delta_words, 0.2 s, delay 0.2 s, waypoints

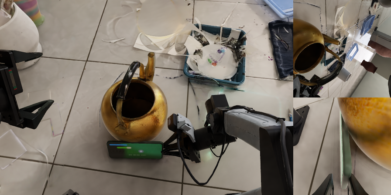R 37 643 174, -89 45 -12, 4 33 94, 19. L -223 371 241, 43 56 71, -2 -77 63, 98. Camera 700, -3 88 47, 100 3 0

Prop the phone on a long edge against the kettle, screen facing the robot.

R right 18 up 23 away 11 tipaway 4 ccw 1 tipleft 2 open 1 L right 0 tipaway 0 open 1
